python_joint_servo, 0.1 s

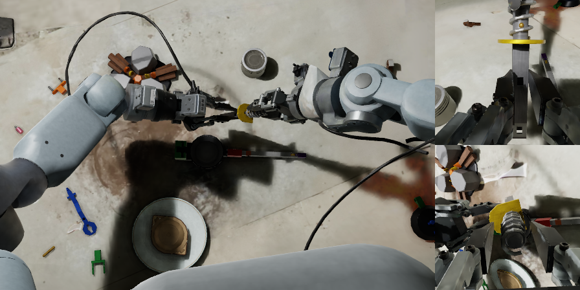R joints -15 32 -59 102 142 -12 26, 387 -105 187, 20 52 -83, -35 -75 -56, 39. L joints 23 -67 50 -47 -30 -33 52, 400 -64 135, -13 -91 -39, -98 19 -11, 15. Camera 117 19 1204, 20 -3 -98, -14 -99 0
right.servo_j([-0.268, 0.561, -1.038, 1.778, 2.479, -0.214, 0.446])
right.gripper.move(0.039)
left.servo_j([0.410, -1.164, 0.868, -0.818, -0.522, -0.584, 0.900])
left.gripper.move(0.015)

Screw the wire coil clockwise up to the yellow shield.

right.servo_j([-0.264, 0.544, -1.036, 1.795, 2.482, -0.218, 0.448])
right.gripper.move(0.040)
left.gripper.move(0.000)
